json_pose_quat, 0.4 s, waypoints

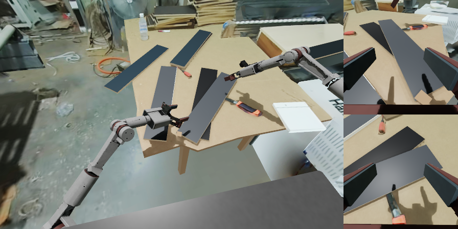R 760 -476 124, 63 24 -74, 36 -93 1, 78. L 580 -158 104, 36 -85 -39, -92 -39 -1, 78. Base. Head -12 52. Camera 113 -11 696, 61 -13 -78, -20 -98 0
{"right": {"position": [0.760, -0.476, 0.124], "rotation": [0.063, -0.917, -0.170, -0.356], "gripper": 0.078}, "left": {"position": [0.580, -0.158, 0.104], "rotation": [0.302, 0.694, -0.461, 0.462], "gripper": 0.078}, "base": [0.000, 0.000, 0.000], "head": [-0.209, 0.906]}

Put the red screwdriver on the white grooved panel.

{"left": {"position": [0.580, -0.159, 0.105]}, "base": [0.016, 0.011, 0.013], "head": [-0.207, 0.905]}
